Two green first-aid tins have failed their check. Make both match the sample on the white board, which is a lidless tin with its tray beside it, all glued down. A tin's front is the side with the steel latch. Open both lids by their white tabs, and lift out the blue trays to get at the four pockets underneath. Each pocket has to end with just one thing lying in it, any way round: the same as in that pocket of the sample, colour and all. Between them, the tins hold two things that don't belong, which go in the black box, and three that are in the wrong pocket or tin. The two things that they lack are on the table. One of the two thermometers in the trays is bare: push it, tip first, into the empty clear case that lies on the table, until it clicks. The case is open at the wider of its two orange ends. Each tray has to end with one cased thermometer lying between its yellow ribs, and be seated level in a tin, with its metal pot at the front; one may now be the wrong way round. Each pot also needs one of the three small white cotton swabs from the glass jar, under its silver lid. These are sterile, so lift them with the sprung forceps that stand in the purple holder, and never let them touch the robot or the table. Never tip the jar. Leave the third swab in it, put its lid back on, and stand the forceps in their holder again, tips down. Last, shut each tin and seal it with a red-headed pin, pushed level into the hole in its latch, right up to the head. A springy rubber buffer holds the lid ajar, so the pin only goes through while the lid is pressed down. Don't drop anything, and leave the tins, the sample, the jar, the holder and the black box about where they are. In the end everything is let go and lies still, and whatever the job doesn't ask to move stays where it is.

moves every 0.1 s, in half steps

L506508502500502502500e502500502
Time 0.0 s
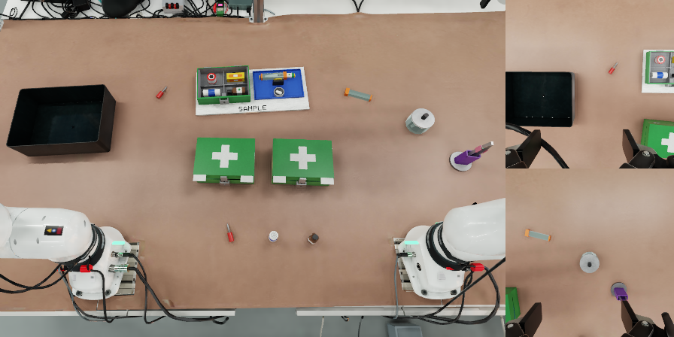C570 R653646407501600491600498494089e641592297 L383632405498600504600502507089e376589287

L528530506498506508500e506500506
L560564512498512520500e512502512
L598604516498522532500e520504518
L640640514502532544500e530506522
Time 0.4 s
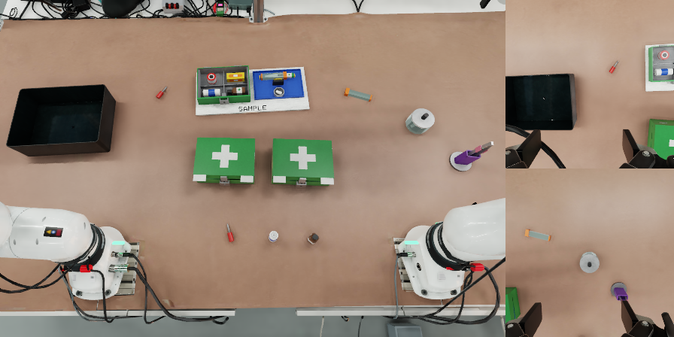C570 R653646407501600491600498494089e641592297 L389638406492600503600508502089e377589288

L680666502506544552500e538506524
L712682482514558556500e548508520
L652630478512544540500e534506510
L668634456518554540500e540506504
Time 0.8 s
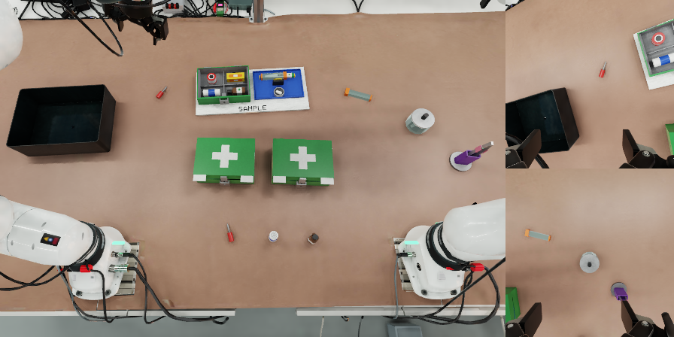C570 R653646407501600491600498494089e641592297 L423667404468594513591535475089e385591292

L686638432524570540500e546506498
L732662389530590540500e558508490
L680626398522570528500e546506488
L688636358522578524500e552508482
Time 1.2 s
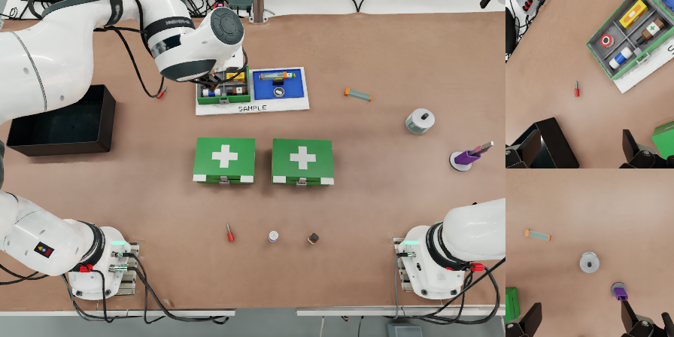C570 R653646407501600491600498494089e641592297 L456689389462584537567553449089e393592293

L680638334522588520500e554508474
L626600376516568514500e538506478
L626616330514574512500e542506472
L616618304512582510500e540508468
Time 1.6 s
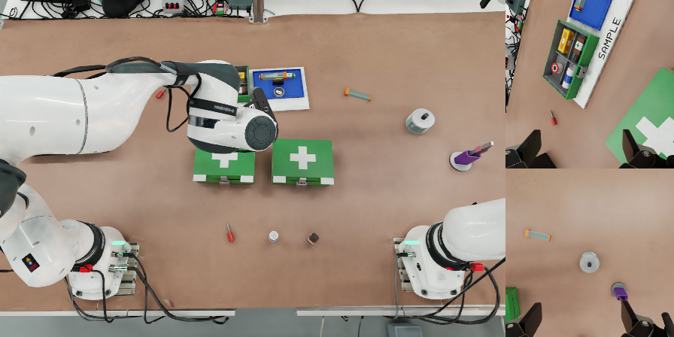C570 R653646407501600491600498494089e641592297 L480708364475578557538562431089e401594290

L607628276508588508500e540508462
L564594328506564508500e528506470
L540582340504556506500e524504472
L526560376502548504500e514502476
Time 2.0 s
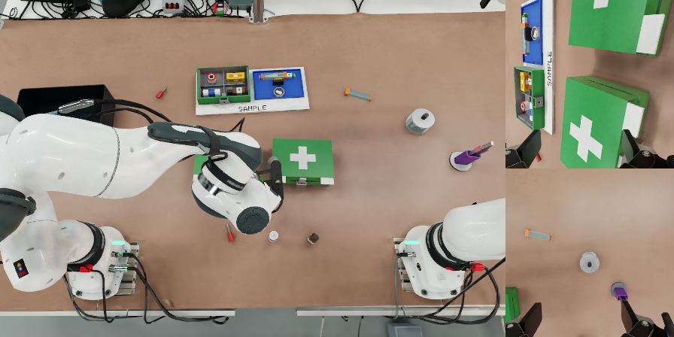C570 R653646407501600491600498494089e641592297 L492725333494577564508564424089e407595285

L518544406500538502500e508500482
L506526444500522500500e502500488
L502508476502512498500
L502498498502506498500
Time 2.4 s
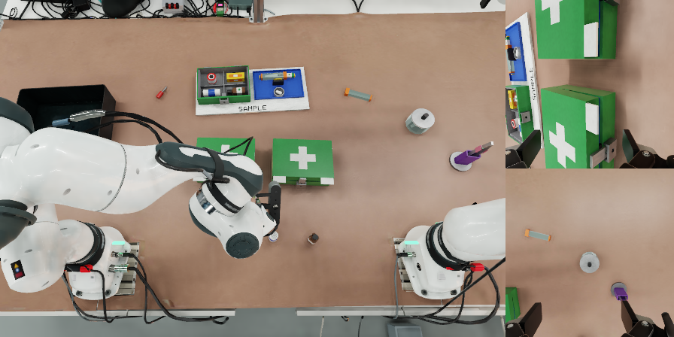C570 R653646407501600491600498494089e641592297 L493730323500577563498563423089e408596283

L502496504
L500494504
L500494504
L500494504
L500494504
L500496504
L500496504
L498496504
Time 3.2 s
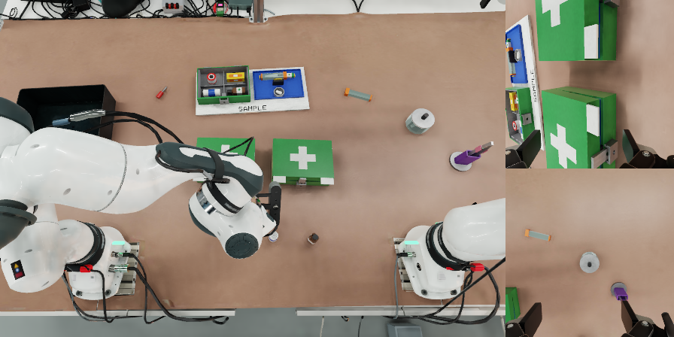C570 R653646407501600491600498494089e641592297 L494730324501577564497564423089e408596283

L496496502
L496496502
L496496502
L496496502
L496496502
L496496502
L498496502
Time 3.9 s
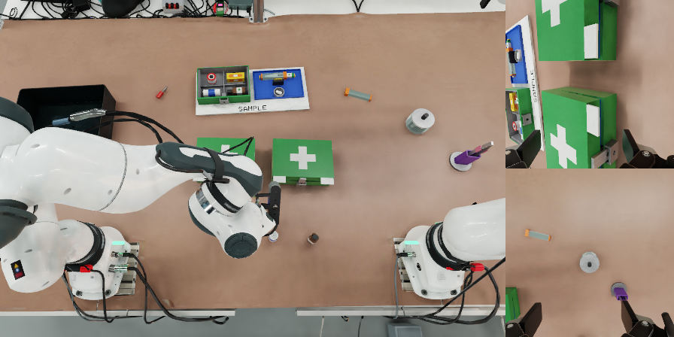C570 R653646407501600491600498494089e641592297 L494730324501577564497564423089e408596283

L498494500
L498494500
L498494500
L498494500
L498494500
L500496500
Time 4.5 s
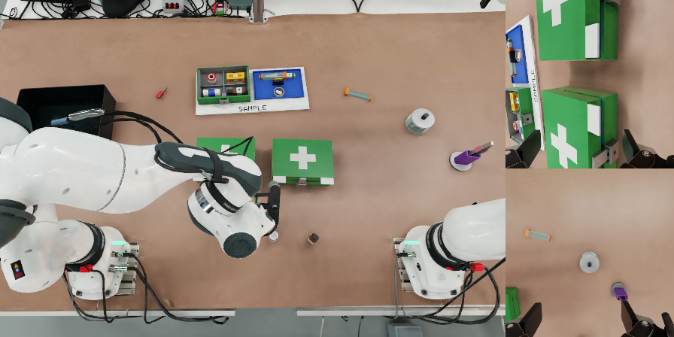C570 R653646407501600491600498494089e641592297 L494730324502577564497564423089e408595283

hold
hold
hold
hold
L500510506500500500466
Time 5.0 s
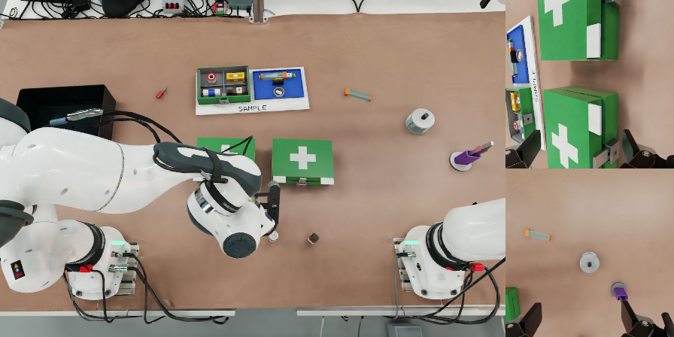C570 R653646407501600491600498494089e641592297 L494730324502577564497564423089e407595283

L500520512500500500466
L500532516500500500467
L500540518500498500483
L502548518
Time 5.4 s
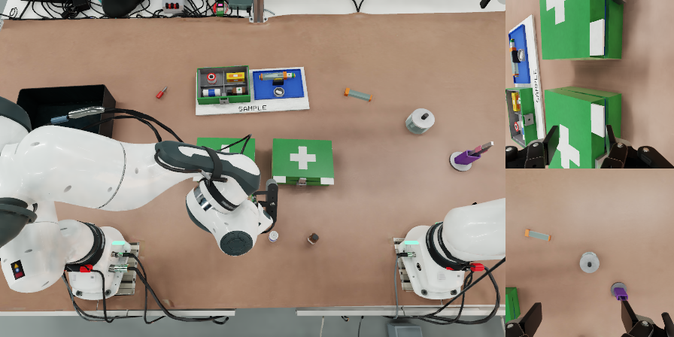C570 R653646407501600491600498494089e641592297 L493731327503576565498565424055e408596284

L506552518
L508550520
L512548522
L514542524
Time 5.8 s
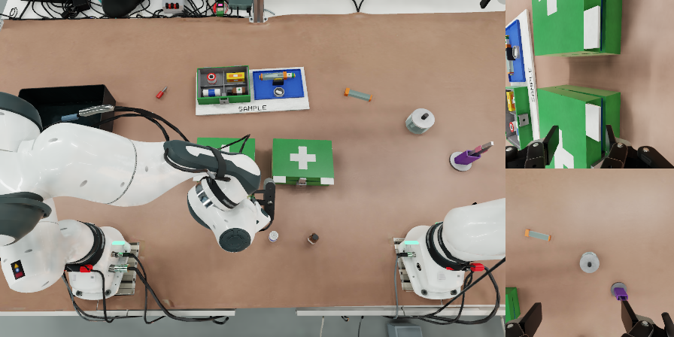C570 R653646407501600491600498494089e641592297 L491736328502576565498565424055e411597286

L518540524
L520538526
L520538526
L520530524
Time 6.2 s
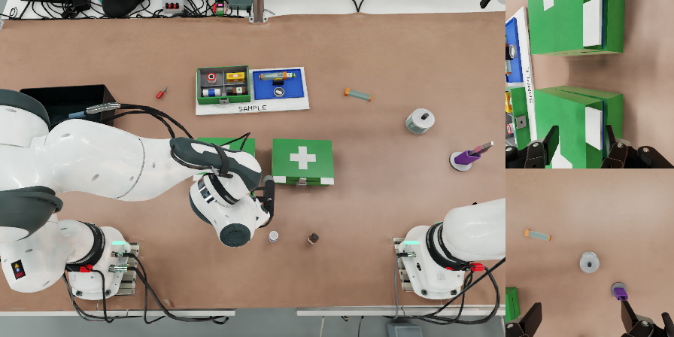C570 R653646407501600491600498494089e641592297 L491739331502576565498565424055e413599287

L520522520
L520510518
L520500514
L518494514
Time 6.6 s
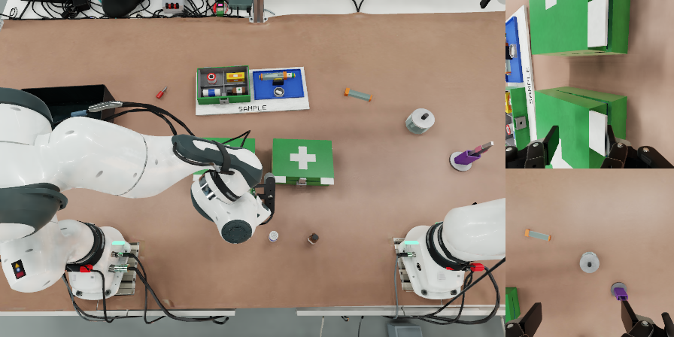C570 R653646407501600491600498494089e641592297 L492740333502576565499565424055e414599288

L516488514496502502500
L514476516
L514464520
L510450524496500504500
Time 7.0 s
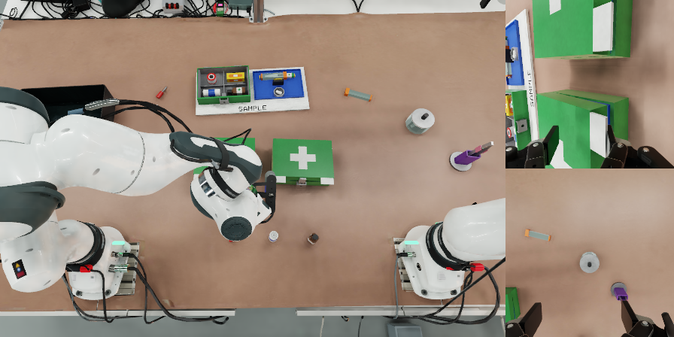C570 R653646407501600491600498494089e641592297 L493738334504577564498564423055e412598288

L508442526494498504500
L506434532494498504500
L504430536494498504500
L502426544492498504500
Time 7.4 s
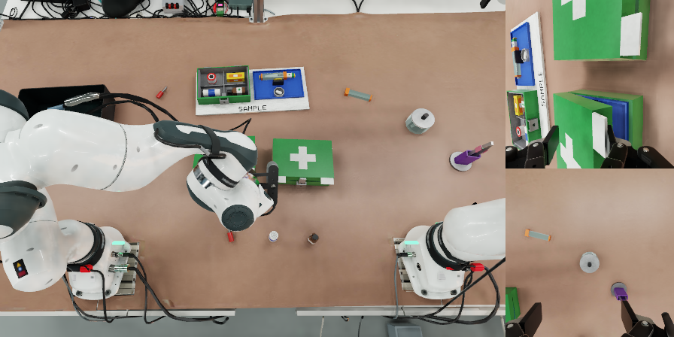C570 R653646407501600491600498494089e641592297 L494729338503578563498563422055e407596287

L502424552492498504500
L502424564488500504500
L504424572486500504500
L506432584478500504500
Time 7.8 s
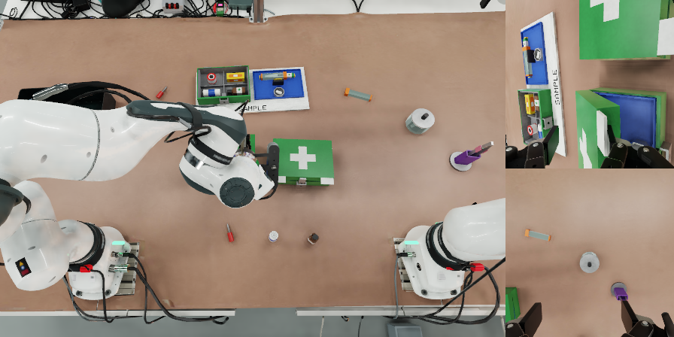C570 R653646407501600491600498494089e641592297 L494718347503580559498559420055e401593286

L506440594472500504500
L510454604466500504500
L512464610464500504500
L514480610462500504500
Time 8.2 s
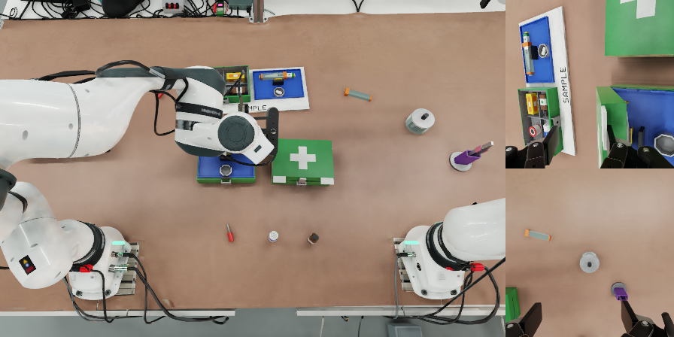C570 R653646407501600491600498494089e641592297 L492710361502589546498546411055e397593289

L520496608460502502500
L524516604460502504500
L528528602460502504500
L530540594462502506500
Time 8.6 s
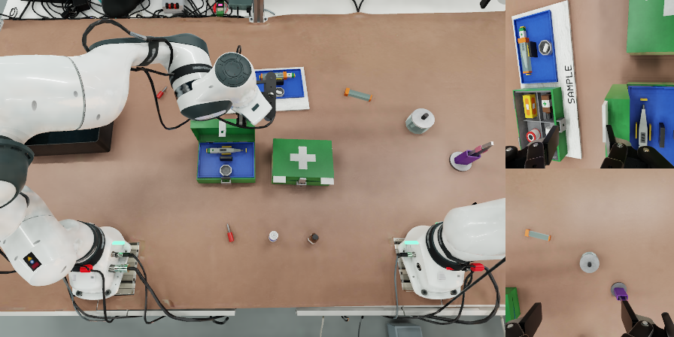C570 R653646407501600491600498494089e641592297 L491708377502595531498531405055e400595296

L532546588462502504500
L534548574464502504500
L534550564466502502500
L534548552468504500500
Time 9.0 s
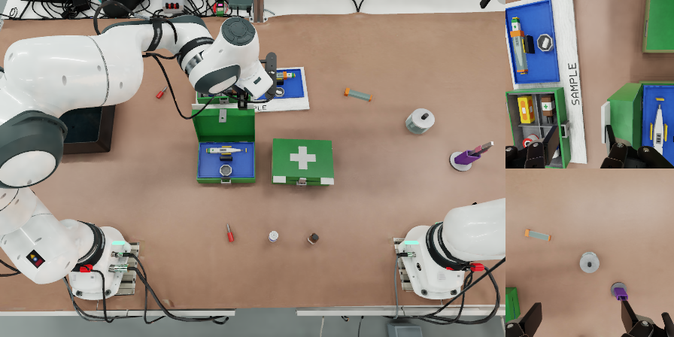C570 R653646407501600491600498494089e641592297 L491712389499598519499519402055e406601306

L534546542470504500500
L532542534472504498500
L530540528474504498500
L530538522476504498500
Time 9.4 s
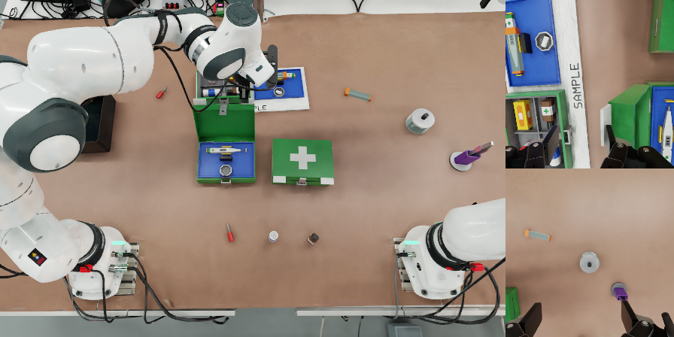C570 R653646407501600491600498494089e641592297 L492716395499599511498511401055e409606313

L528536518476504498500
L528530508480504496500
L528524500482504496500
L526520494484504496500
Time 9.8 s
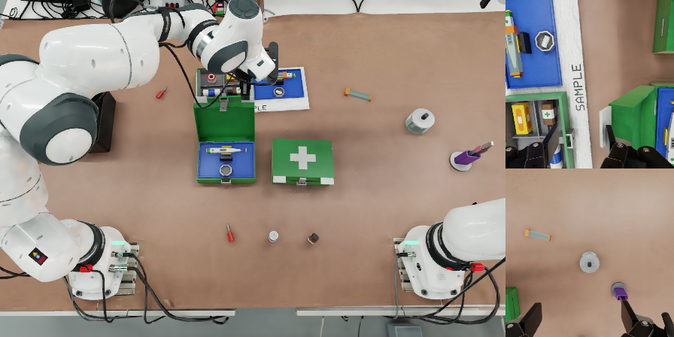C570 R653646407501600491600498494089e641592297 L493718398498600507498507400055e411610316

L524516490486504496500
L522514488486504496500
L520516488486502496500
L518516488486502496500
L518518488486502496500
L518516490486502496500
L518516490486502496500
L518516488486504496500
L518518488486504496500
L520518488486504496500
L520518488486504496500
L518518488486504496500
L518518488486504496500
L518518488486502496500
L518518488486502496500
L518518488486502498500
L518518488486504498500
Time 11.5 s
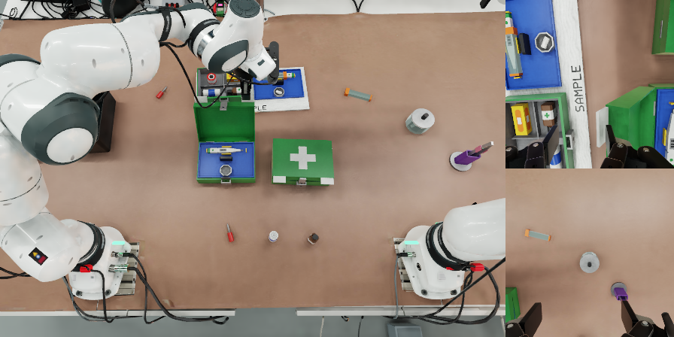C570 R653646407501600491600498494089e641592297 L493718398498600507498507400055e411610317

L520518490488504496500
L520518490488504496500
L520518490488504496500
L520518492488502496500
L520518492488502496500
L520504488488502496500
L520492484488502496500
L518476478488502496500
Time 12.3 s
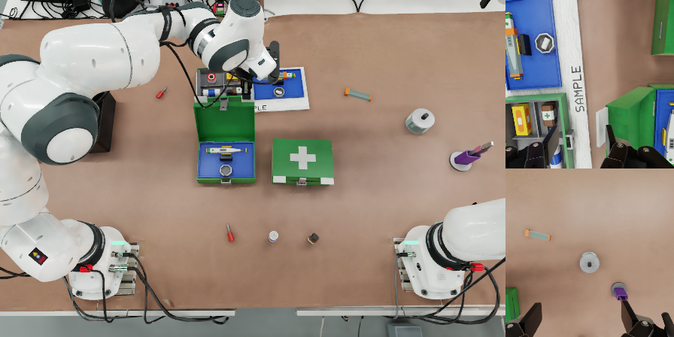C570 R653646407501600491600498494089e641592297 L494717398498600507498507400055e411610317

L516464472488502496500
L508444454486502498500
L502428438486502498500
L478444396486502498500
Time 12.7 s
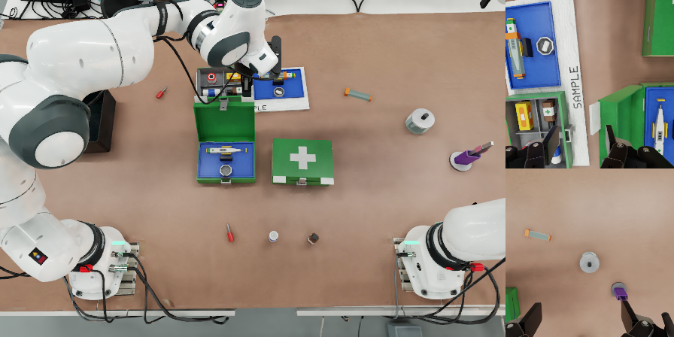C570 R653646407501600491600498494089e641592297 L494708395498600506498506400055e409606313

L456468358488502496500
L434512332488500498500
L422542322488500498500
L422580332490498496500
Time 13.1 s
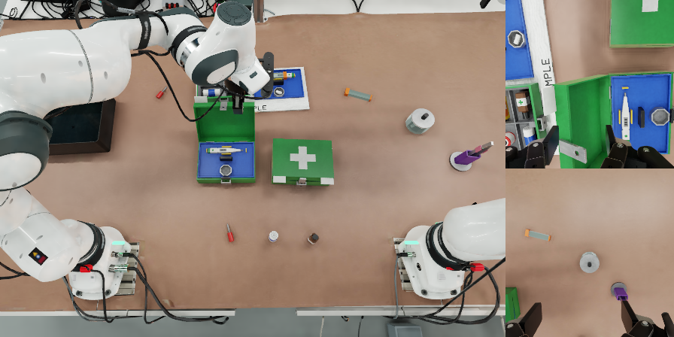C570 R653646407501600491600498494089e641592297 L487707375498600504496504400055e401598302

L428606346492498496500
L434622360492498496500
L442628368492498496500
L460614396492498496500
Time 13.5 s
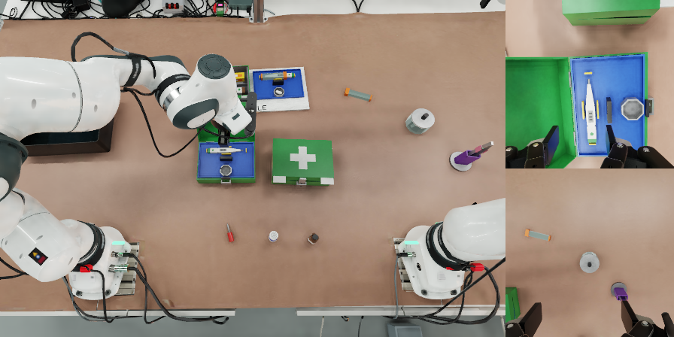C570 R653646407501600491600498494089e641592297 L477722359499600503496503400055e396594295

L476598422492498498500
L492568454494496498500
L506548476494496498500
L514536488
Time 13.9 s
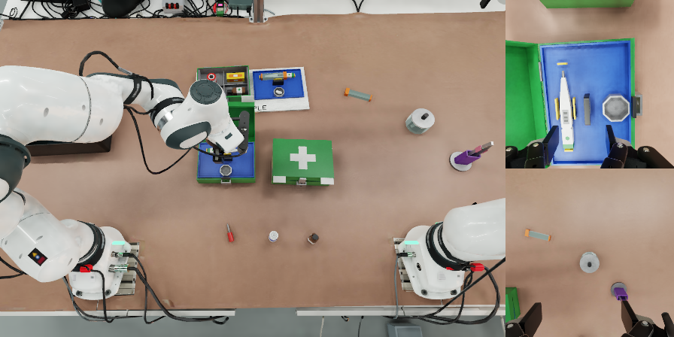C570 R653646407501600491600498494089e641592297 L472734350500600502497502400055e397594295

L516530492
L516526494
L514522494
L514518496
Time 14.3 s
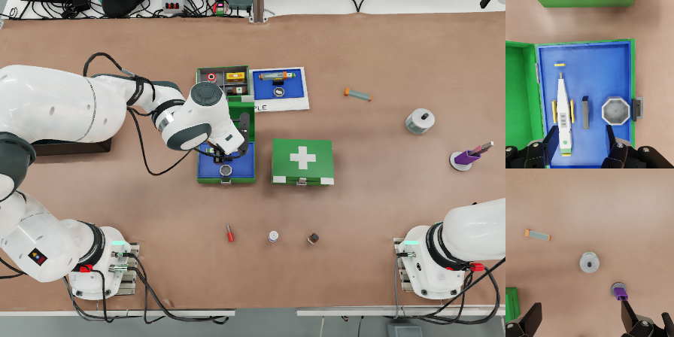C570 R653646407501600491600498494089e641592297 L473736349500600502497502400055e398594296

L514516496
L512514496
L512514496
L512514496
L512514496
L512514496
L514514496
L514510498
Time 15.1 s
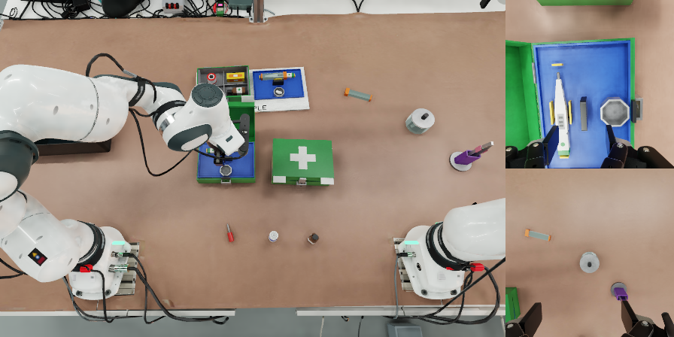C570 R653646407501600491600498494089e641592297 L473738349500600501497501400055e399595297

L514506500
L512500500
L510498502
L510496500
L508496500
L508498500
L508498500
L508498500
L508498500
L508498500
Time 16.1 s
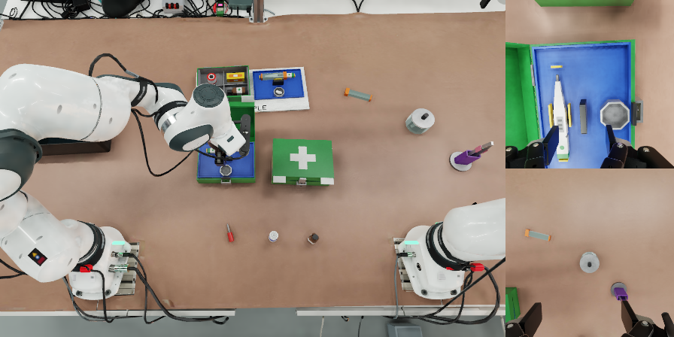C570 R653646407501600491600498494089e641592297 L473738349500600501497501400055e399595298

L508498500
L506498500
L504500498
hold
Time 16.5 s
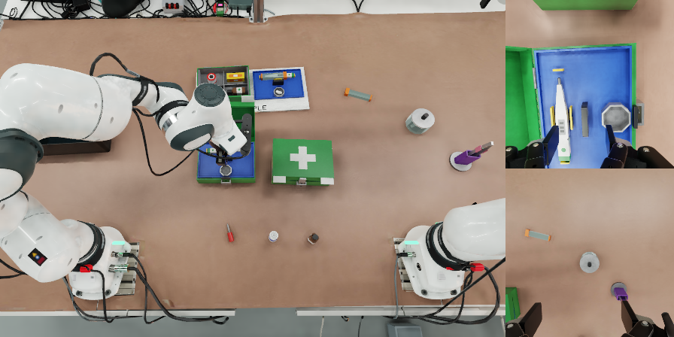C570 R653646407501600491600498494089e641592297 L475738349500600501497501400055e400596298

hold
hold
hold
hold
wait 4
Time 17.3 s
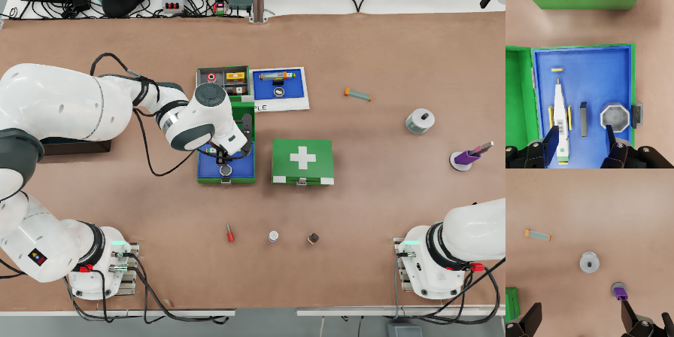C570 R653646407501600491600498494089e641592297 L474738349500600500498500400055e400596298

hold
L500504500500500500463
L500510500500498500463
L500516500500496500464
